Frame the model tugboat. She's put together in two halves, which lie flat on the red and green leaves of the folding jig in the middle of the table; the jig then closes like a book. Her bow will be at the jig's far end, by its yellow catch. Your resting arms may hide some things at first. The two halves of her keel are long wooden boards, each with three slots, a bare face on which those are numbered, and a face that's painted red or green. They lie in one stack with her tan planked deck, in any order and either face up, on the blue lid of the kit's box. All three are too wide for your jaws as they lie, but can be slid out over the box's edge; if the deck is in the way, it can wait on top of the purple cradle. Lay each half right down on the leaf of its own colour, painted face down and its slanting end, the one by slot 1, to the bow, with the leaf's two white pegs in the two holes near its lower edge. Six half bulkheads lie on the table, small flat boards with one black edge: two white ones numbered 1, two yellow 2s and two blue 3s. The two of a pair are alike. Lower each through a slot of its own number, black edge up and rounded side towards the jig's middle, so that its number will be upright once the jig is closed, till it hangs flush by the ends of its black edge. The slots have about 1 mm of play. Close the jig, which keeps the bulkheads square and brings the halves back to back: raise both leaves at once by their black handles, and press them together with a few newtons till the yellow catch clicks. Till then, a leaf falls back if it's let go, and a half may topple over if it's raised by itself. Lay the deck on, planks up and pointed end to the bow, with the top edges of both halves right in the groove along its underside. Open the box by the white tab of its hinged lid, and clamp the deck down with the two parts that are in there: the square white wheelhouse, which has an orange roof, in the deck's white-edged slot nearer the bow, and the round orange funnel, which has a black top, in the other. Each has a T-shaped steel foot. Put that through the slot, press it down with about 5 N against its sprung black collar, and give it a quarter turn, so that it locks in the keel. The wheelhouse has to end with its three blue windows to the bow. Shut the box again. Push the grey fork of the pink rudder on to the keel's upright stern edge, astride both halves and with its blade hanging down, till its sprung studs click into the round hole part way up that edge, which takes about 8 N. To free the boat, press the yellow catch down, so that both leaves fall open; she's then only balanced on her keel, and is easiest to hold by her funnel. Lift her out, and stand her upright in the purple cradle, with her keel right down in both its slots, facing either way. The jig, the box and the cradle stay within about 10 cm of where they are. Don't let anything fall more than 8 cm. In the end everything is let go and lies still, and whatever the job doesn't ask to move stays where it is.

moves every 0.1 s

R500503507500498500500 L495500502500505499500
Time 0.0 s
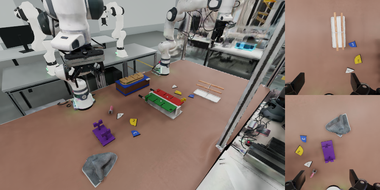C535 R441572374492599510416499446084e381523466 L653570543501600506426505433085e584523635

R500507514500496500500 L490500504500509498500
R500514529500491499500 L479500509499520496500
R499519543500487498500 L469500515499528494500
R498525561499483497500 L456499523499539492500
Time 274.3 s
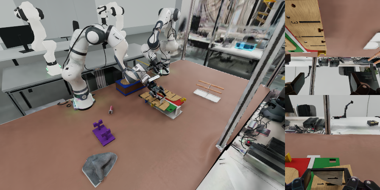C535 R542655461562543435428499430065e423540488 L554633523559553439572499569085e566521639

R500503500
R500504500
R500506500
R500506500
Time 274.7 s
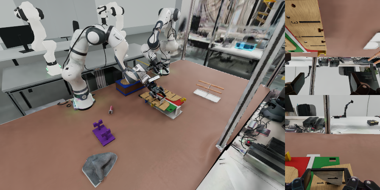C535 R541657461562543435428498430065e423541488 L554633523559553439572499569085e566521639

R500504501
R500502501
R500502501
R500502501
R500502501
R500502501
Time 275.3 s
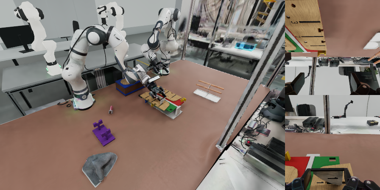C535 R542657461562543434428498431065e424541488 L554633523559553439572499569085e566521639

R500502501
R500502501
R498506499
R496509497
R494513495
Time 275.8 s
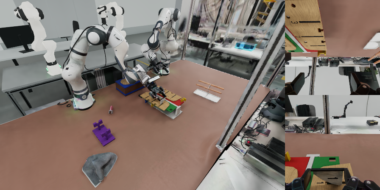C535 R542657461562543434428499431065e424541488 L554633523559553439572499569085e566521639

R492517493
R490520491
R488524489
R487526489
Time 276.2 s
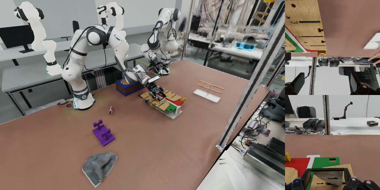C535 R542657461563541434428500431065e424541488 L554633523559553439572499569085e566521639

R486528488501500503490
R486528488502500504490
R485528488502500504490
R485528489502500504490
R485528489502500504490
R485528489502501504490
R485528489502501504490
R485528489502500504490
R485528489502500504490
R484528487502500504490
R482528486502500504490
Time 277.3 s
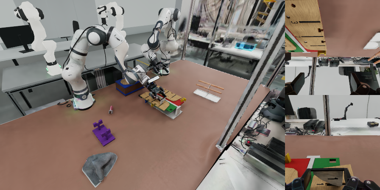C535 R542657461564540434428500430065e424542488 L554633523559553439572499569085e566521639

R481528485502500504490
R479528484502501505490
R478528482502501505490
R477528481502501505490
R475528480502501505490
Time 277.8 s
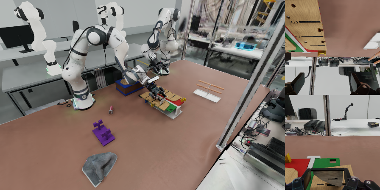C535 R542657461564539435429501430065e424542488 L554633523559553439572499569085e566521639

R474528479502501505490
R472528478502501505490
R471528477502502506490
R471528477502502506490
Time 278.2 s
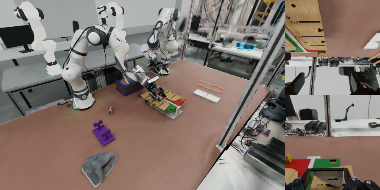C535 R542657460565539435429501429065e424542488 L554633523559553439572499569085e566521639

R470528477502502506490e500499487
R471528478502502506490e500499487
R471528479502502506490
R471528480503502506490
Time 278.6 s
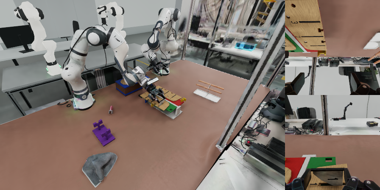C535 R539661457563541434428500431065e424542486 L554633523559553439572499569085e566521639

R478520488502501505490
R488505496
R488503496
R488503496
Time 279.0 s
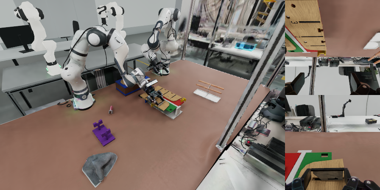C535 R538663456563542434428500431065e425543485 L554633523559553439572499569085e566521639

R488503496501500503514
R488503496501500503512
R488503496501500503512
R491500496
